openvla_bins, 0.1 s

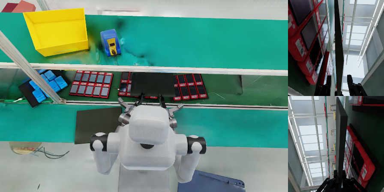R 120 -7 1317, -24 -79 57, -1 59 81, 6. L 0 -11 1315, 49 -70 52, 1 -59 -81, 34. Camera 1263, 1 -47 -88

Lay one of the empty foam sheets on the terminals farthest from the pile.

129 126 128 129 128 128 0 127 130 127 128 128 128 127
